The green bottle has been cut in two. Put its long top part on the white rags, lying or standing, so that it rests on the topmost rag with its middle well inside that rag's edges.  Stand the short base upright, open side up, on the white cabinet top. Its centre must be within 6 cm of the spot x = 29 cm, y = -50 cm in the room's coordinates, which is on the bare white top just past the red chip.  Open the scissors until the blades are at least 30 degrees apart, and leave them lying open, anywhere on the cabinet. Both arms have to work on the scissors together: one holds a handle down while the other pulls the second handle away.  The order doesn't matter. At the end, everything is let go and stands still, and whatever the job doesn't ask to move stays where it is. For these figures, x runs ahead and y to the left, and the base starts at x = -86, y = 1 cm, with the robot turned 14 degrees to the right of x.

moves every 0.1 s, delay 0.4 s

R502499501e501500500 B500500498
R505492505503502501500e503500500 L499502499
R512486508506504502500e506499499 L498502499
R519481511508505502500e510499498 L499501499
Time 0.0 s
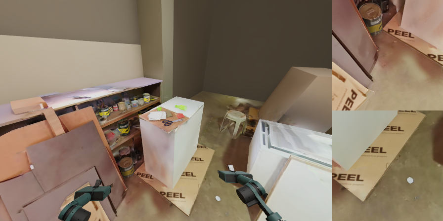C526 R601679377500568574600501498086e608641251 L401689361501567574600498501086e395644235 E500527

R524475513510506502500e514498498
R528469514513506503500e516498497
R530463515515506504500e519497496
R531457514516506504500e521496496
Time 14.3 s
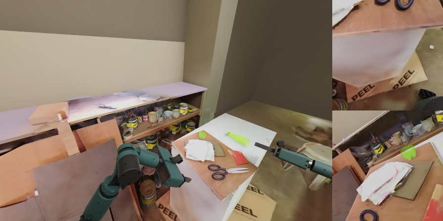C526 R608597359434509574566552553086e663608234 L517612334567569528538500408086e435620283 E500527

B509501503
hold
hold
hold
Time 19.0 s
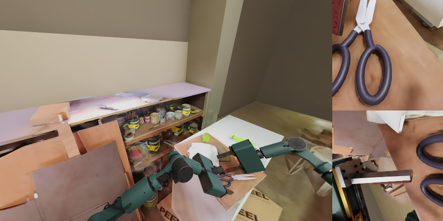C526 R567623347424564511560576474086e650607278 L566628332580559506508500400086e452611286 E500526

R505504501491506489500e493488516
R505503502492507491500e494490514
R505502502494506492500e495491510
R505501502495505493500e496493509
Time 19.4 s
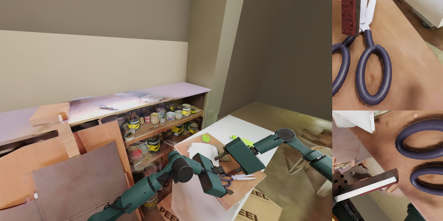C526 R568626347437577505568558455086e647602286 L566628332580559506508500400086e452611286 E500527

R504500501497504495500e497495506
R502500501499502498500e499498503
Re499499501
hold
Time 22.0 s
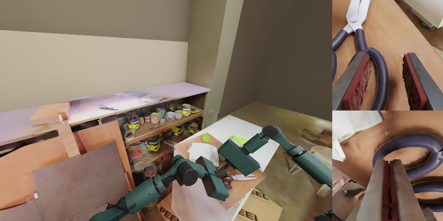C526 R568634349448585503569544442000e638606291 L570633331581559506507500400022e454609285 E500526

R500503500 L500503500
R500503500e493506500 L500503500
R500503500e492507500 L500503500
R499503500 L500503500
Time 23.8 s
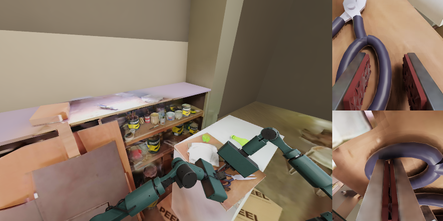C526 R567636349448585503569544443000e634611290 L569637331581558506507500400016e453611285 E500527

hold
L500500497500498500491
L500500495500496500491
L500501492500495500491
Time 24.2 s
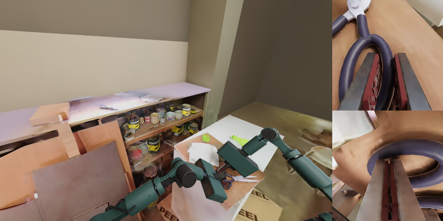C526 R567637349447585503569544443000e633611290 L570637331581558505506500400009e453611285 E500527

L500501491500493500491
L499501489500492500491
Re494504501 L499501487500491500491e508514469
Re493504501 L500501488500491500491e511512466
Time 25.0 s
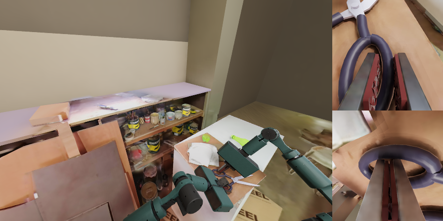C526 R567637348448585503569544443000e632612290 L569637326579558521525501403009e454619272 E500527

L500501497500497500491e504501489
Le504500492
hold
L500499500500500500514
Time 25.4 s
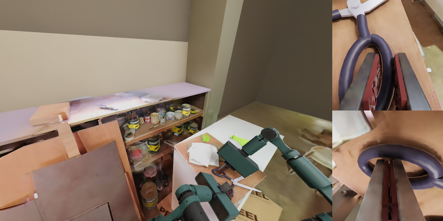C526 R567637348448585503569544443000e631613290 L569637322576558528534501406009e456622264 E500527

L500500500500500500511
hold
hold
hold
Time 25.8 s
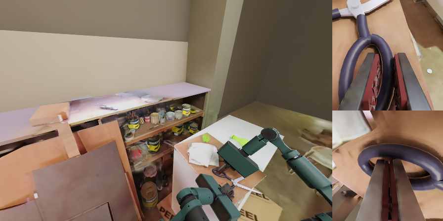C526 R567637349448585503569544443000e631613290 L569637322576558529535500406018e457622262 E500527

hold
R500498500 L500498500
Re495502502 L500498500e497500505
R500497500e494502502 L500497500
R499492500500500500514 L499492500
R499494500500500500510e499498503 L500494500e500499503
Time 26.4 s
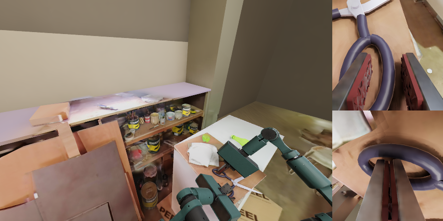C526 R568637348448585502569544443000e631613290 L569637322576558529535500406020e457622263 E500527

R500493501 L500493500
R500495500499500500540e499498503 L500495500500500500520e500499504
R500492500500500500540 L500494500500500500520
R500493500500500500534e499498503 L500495501501501500507e500498504
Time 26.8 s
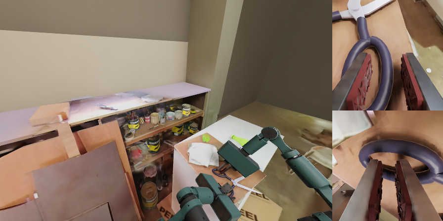C526 R567635348448585502569544443012e630613291 L569635321576558529535500406020e457622264 E500527

R500492500500500500516 L500493501
R499490500 L500491500
R500494500500500500526e498499503 L500496500500500500540e500498504
R500492500500500500526 L500495500500500500540
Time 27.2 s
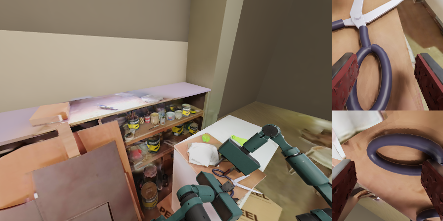C526 R567632348448585502569544443058e629612293 L569633321576558528535500406040e457621265 E500527

R499494500500500500511e498498503 L500495500500500500530e500498504
R500492501 L500494500500500500512
R500494500e499498503 L500495500e500498504
R500492500 L500494500
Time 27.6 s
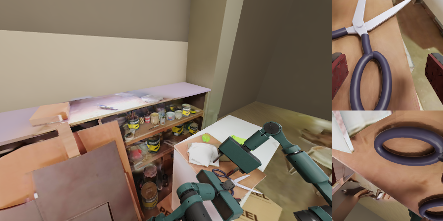C526 R568629348448585502569543443086e629611294 L568630322576558528535500406074e457620267 E500527

R500493500 L500495500
R500497501
hold
hold
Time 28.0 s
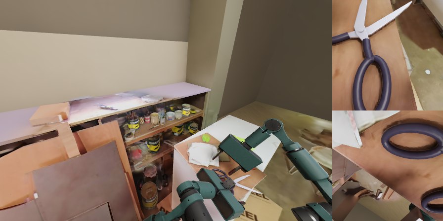C526 R568626348448585502570543443086e628609295 L568628321576558528535500406085e457620268 E500527

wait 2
L496500503499499501500e500499502
L484501512498499503500e497499507
L469501522497499506500e493498514
L456499529497499508500e490497520
L447494532497499509500e488495523
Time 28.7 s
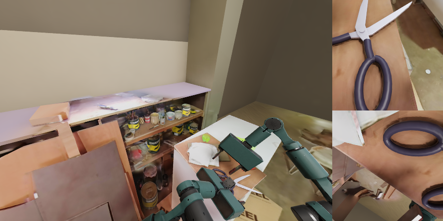C526 R568625348448585502569544443086e628609296 L568627322576559528535500406085e456619270 E500527

L440489531496500509500e486493526
L438482528496501508500e485491528
L438477524497502507500e485489527
L443475518499503506500e486489524
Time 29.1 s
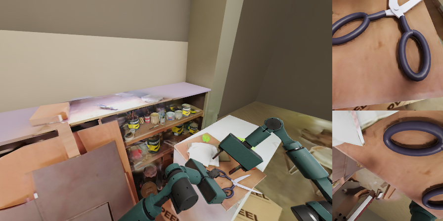C526 R567625348448585502569544443086e628609296 L547626335567570525536499407085e452617278 E500527

L452476512500503505500e488490520
L463480508500503503500e491491515
L478488505e495495509
L492496502e498498503
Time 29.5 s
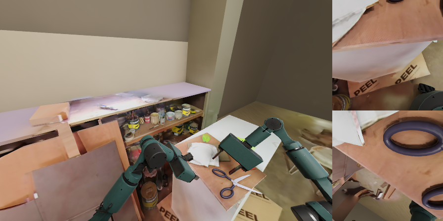C526 R567625348448585502569544443086e628609296 L523618343561577521534499406085e447614287 E500527

hold
hold
hold
hold
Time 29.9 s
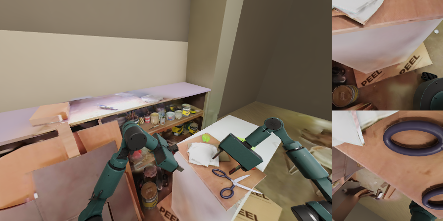C526 R567625348448585502569544443086e628609296 L513612346559578519531500405085e444612291 E500527

R500500501e500501499
R502500504502499501500e501501499
R505499508505498501500e502501499
R507499513507497501500e502500499
R510498517508496500500e503499500
R513498520510496500500e504498500
R515498523512495500500e505500498
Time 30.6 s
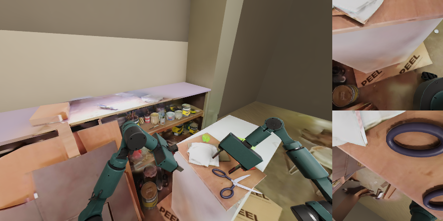C526 R568624350447585504570546446086e628609296 L513612346559578519531500405085e444612291 E500527

R518498525513494499500e504499499
R521497527514494499500e505499498
R524497528516494498500e506500498
R527497528516493497500e506500498
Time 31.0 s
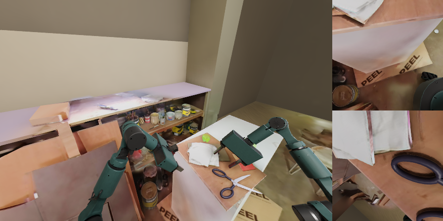C526 R574624360446583514574555461086e630609295 L513612346559578519531500405085e444612291 E500527

R529498528516493495500e505499498
R531498528517493494500e506499498
R533498527517493493500e506499498
R535498526516493492500e506499498
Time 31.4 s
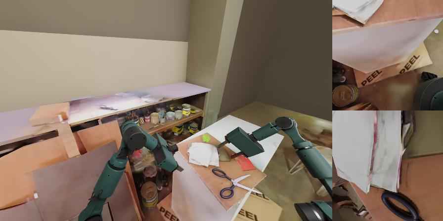C526 R584623371447580526579559481086e632608294 L513612346559578519531500405085e444612291 E500527

R536498524516493491500e506499498
R536499522515494490500e506500497
R536500520514494490500e505499498
R536500518513493489500e505499498
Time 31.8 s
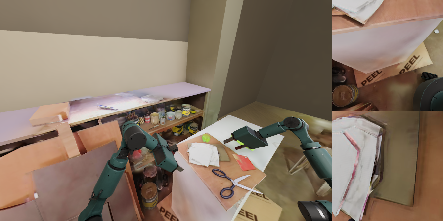C526 R598622382451577541586551506086e634608293 L513612346559578519531500405085e444612291 E500527

R535501516512494489500e505499498
R533501514511495489500e504500498
R530501512510495489500e504499498
R527501510508495490500e504499499
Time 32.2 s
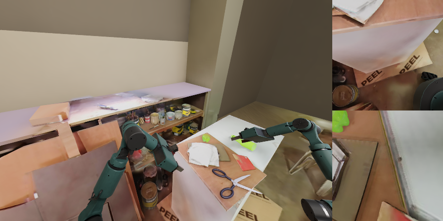C526 R614621391458574553591533526086e636607292 L513612346559578519531500405085e444612291 E500527

R524502508507496491500e503499499
R521501507506497493500e503500499
R517501505504497494500e502499499
R512502503503498495500e502500499
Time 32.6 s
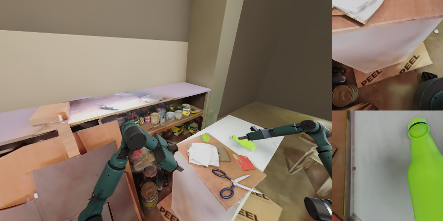C526 R627622397466572561592512537086e638607292 L513612346559578519531500405085e444612291 E500527

R506501502e501500499
R502501500e500500500
hold
hold
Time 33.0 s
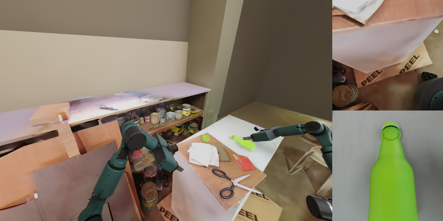C526 R634622399470570565591501542086e639607291 L513612346559578519531500405085e444612291 E500527

hold
hold
R499505502500500500494
R497511504500499500494
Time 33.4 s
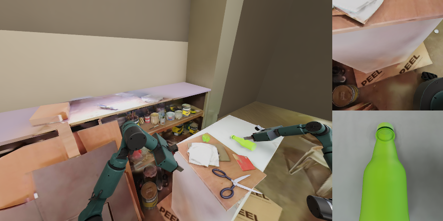C526 R635622399470570565591500542086e639607291 L513612346559578519531500405085e444612291 E500527

R496512504
R496512503
R497513503
R498512502
R498512501
R499513501
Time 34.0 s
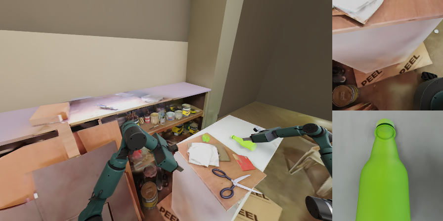C526 R634626401470570565591500542082e638608291 L513612346559578519531500405085e444612291 E500527

R499509501
R500509500
R500512500
R500509500
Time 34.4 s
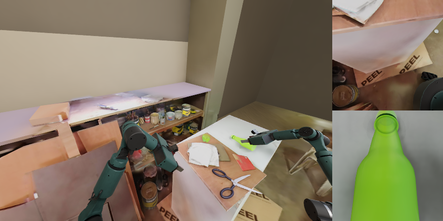C526 R634631401470570565591500542082e637610290 L513612346559578519531500405085e444612291 E500527

R500507500
R500507500e504500496
R500505500500500500463e504499497
R500501500500500500463
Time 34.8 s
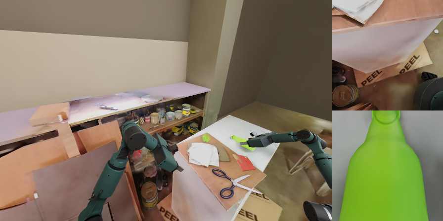C526 R634635402470570565591500542082e637611289 L513612346559578519531500405085e444612291 E500527

R500500500500500500479
R500500500500500500492
R500500500500500500493
R500500500500500500493
